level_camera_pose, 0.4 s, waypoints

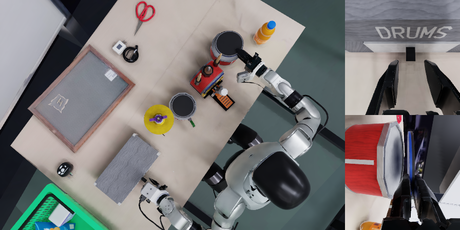R 257 1080 357, -69 16 71, -12 -99 11, 6. L -103 1146 -167, -56 70 44, 61 -1 79, 34. Camera 1194, 0 100 10, 100 0 0
R564770339431516571488401511006 L474787208444570544561499579034

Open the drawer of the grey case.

R564773339429516568488401511000 L471793211444571544561500579030
